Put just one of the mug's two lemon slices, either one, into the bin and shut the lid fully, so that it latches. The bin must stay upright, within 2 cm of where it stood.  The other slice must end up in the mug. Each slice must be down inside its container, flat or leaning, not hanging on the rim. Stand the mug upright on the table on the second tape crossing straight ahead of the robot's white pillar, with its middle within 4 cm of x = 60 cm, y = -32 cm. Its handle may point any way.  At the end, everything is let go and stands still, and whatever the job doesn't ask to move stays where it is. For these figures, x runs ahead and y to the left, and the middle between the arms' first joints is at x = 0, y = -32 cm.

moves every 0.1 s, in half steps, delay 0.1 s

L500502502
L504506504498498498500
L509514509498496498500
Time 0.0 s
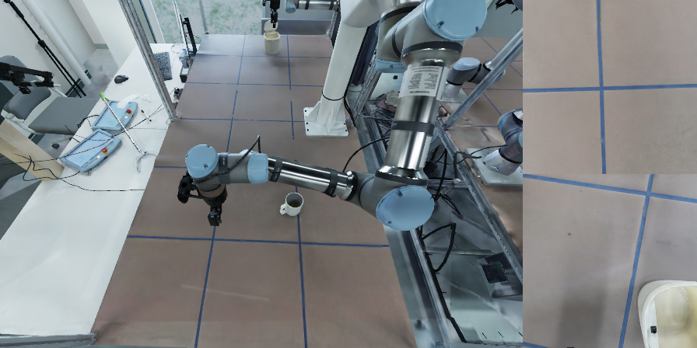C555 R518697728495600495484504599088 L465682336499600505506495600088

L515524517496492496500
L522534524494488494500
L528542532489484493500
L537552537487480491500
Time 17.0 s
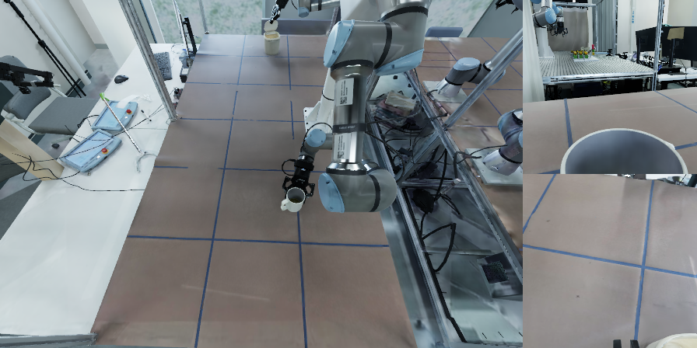C555 R513686718451587497485495599011 L537729367471526408405500530081

R498496496
hold
hold
hold
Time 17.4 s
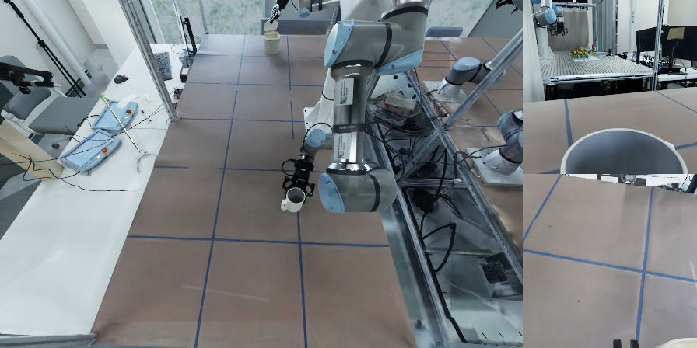C555 R513685718449586496485495599011 L537729367471526408405500530081

hold
hold
hold
L500502502502500498490
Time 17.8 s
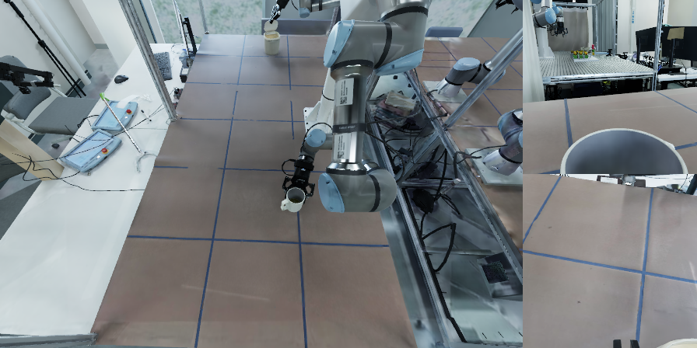C555 R513685718448585496485495599011 L537729367471526408405500530081

L499504510504498494490
L496506524509494487490
L493508541516490479490
L489508563524488472490
L482508584533486463490
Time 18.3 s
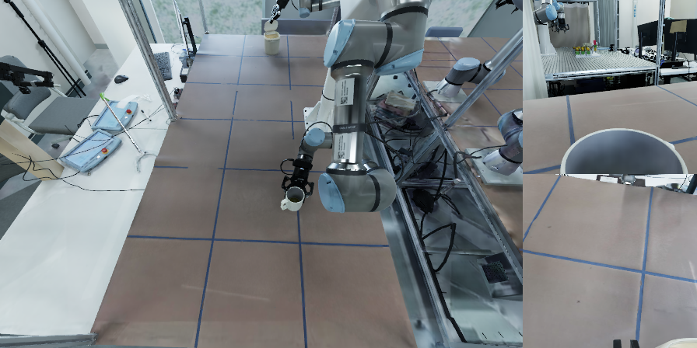C555 R513685718448586497485495599011 L537730369474530408404503528081

L473504604541488457490
L463500627551492452490
L450490646558500448490
L438478665566508447490
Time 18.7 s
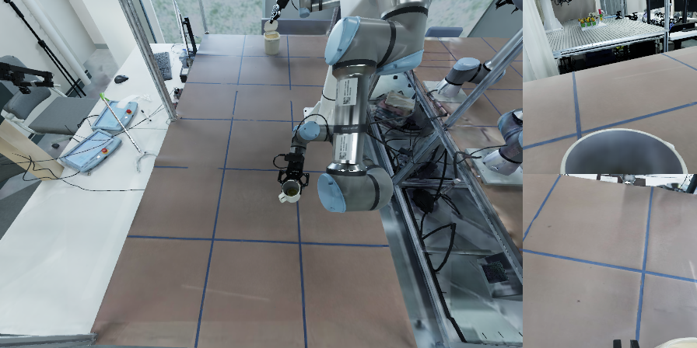C555 R513685718449586497485495599011 L534731381485547413404516525081

L425462678572518449490
L415442689577528452490
L408422695579538456490
L402402696577548462490
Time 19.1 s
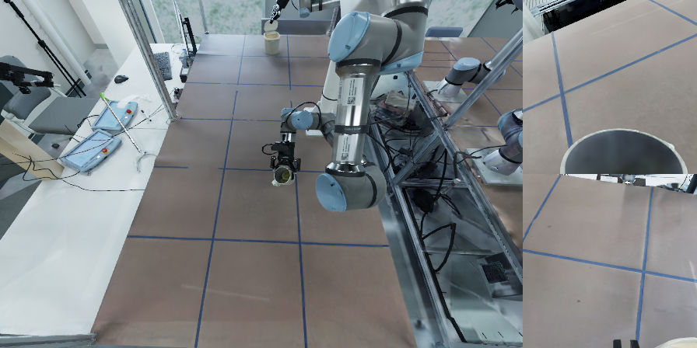C555 R513685718448586497485495599011 L526728401495572431411528535081

L400386692576556470490
L403372682573562479490
L408362669567566485490
L419358652562566494490
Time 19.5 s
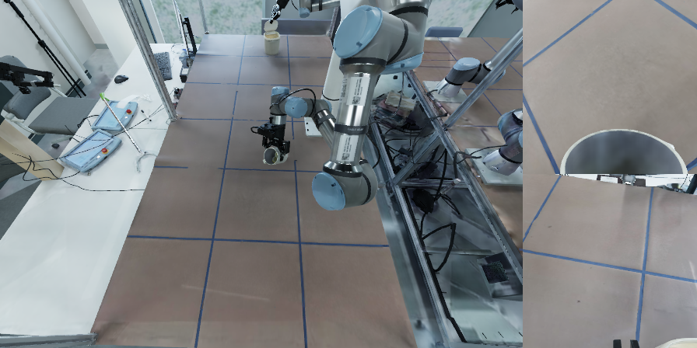C555 R513685718448586496485495599011 L514716423495591458425524561081

L430362633554562498490
L442374611544556503490
L454394588536546503490
L468420562524534504490
